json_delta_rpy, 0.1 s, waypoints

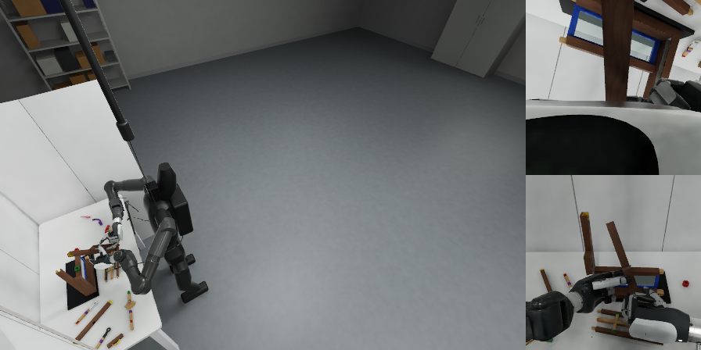R 392 -13 209, 95 15 -28, -22 94 -26, 32, tips -60 126 174, -54 181 167, -41 122 106, -58 127 97, -85 124 93. L 436 12 229, 15 -98 16, 86 5 -51, 60, tips -4 112 189, -5 193 182, 5 124 115, 24 130 113, 45 130 116. Camera -29 1224 1692, -37 -59 -72, -84 53 0

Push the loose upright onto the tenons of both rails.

{"right": {"position": {"x": -8.7, "y": -3.2, "z": -4.8}, "rotation": {"roll": -1.0, "pitch": 0.1, "yaw": 0.0}, "grip": 0.42, "thumb": {"thumb_x": 0.1, "thumb_y": 0.4, "thumb_z": -0.1}, "index": {"index_x": 0.1, "index_y": -0.4, "index_z": 0.0}}, "left": {"position": {"x": -0.3, "y": 0.5, "z": 1.7}, "rotation": {"roll": -0.4, "pitch": 0.1, "yaw": 0.5}, "grip": 0.36, "thumb": {"thumb_x": 0.0, "thumb_y": -0.1, "thumb_z": 0.0}, "index": {"index_x": 0.0, "index_y": -0.1, "index_z": 0.0}}}
